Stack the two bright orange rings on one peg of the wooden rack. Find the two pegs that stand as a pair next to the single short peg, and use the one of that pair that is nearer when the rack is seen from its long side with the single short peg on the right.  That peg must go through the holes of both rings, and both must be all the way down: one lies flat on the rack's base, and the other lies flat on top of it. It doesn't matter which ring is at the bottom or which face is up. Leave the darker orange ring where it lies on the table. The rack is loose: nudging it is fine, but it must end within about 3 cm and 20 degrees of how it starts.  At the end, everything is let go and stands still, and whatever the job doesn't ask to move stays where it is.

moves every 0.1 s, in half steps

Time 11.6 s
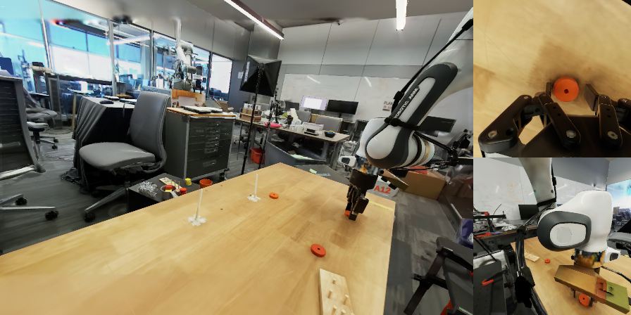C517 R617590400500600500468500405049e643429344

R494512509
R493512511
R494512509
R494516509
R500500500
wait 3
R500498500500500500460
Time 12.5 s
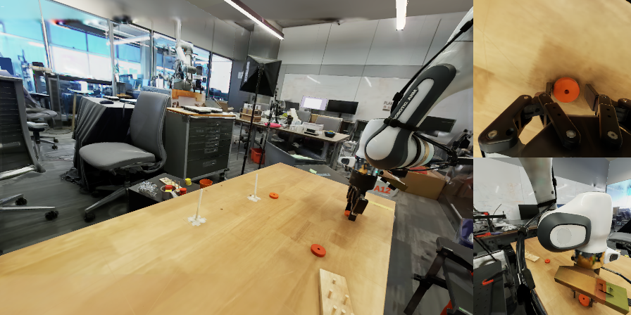C517 R617590401500600500468500405048e642430344

R500498500500500500460
R500498500500500500460
R504500499500500500464
R504498499500500500465
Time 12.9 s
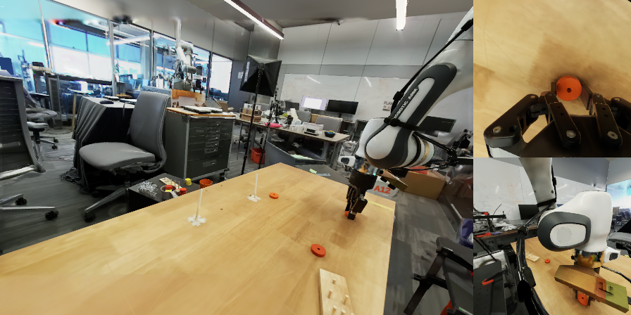C517 R617590401500600500468500405036e643429344

R504498499500500500465
R503486497500500500465
R503472497
R500444492
R497416487
R483394457
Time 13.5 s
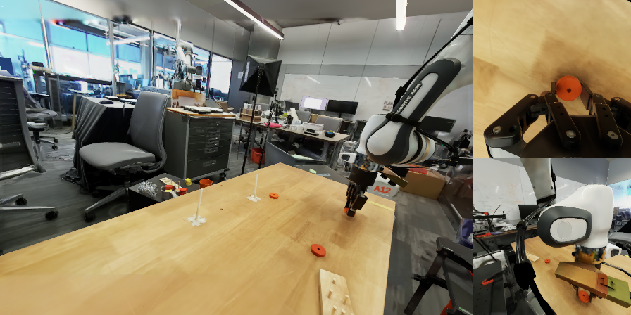C517 R616585401498600501468501405036e644427341

R469382427
R458406404
R457434394
R461462395497502495490
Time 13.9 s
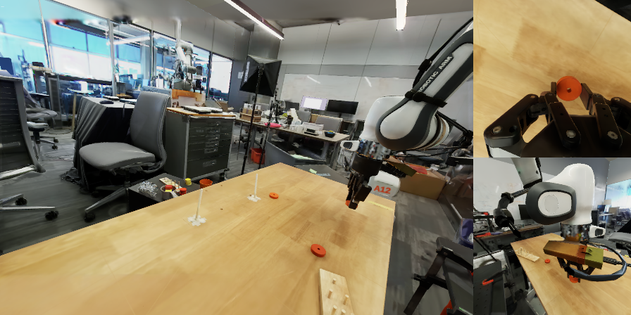C517 R608574391497600501469500405036e646419330

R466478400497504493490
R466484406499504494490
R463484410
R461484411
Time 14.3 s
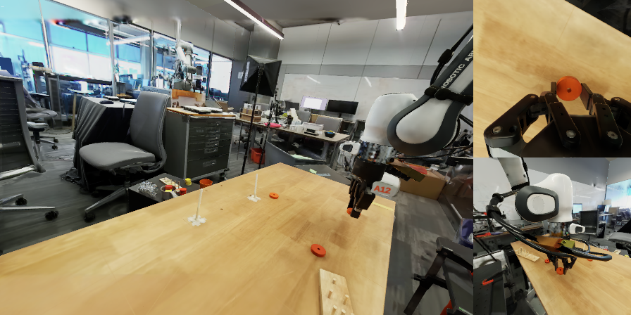C517 R601574377500600499468499405036e645417324

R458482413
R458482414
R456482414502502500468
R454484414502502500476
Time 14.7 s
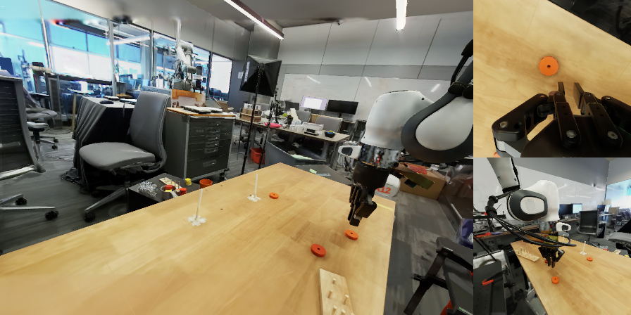C517 R593574364500600499468499405013e643416320

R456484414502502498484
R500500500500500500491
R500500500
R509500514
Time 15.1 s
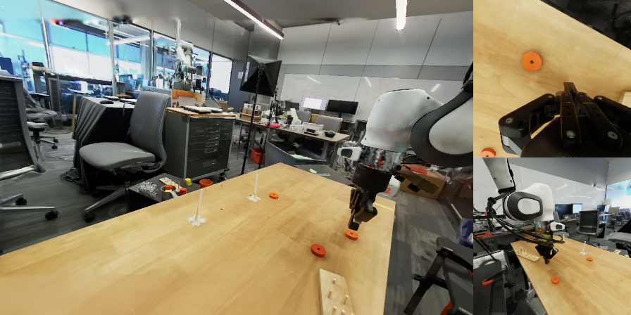C517 R590574359500600499468499405000e642416318

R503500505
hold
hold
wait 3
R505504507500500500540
